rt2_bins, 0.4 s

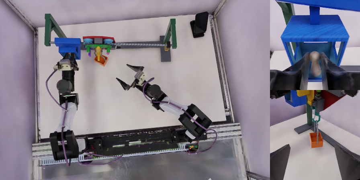R 357 41 233, 66 73 17, 75 -67 0, 86. L 469 300 283, 99 -7 15, -7 -100 0, 19. Camera 40 21 1391, 19 -3 -98, -10 -99 1

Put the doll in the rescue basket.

0 128 128 128 128 128 128 1 128 128 138 128 128 128 213
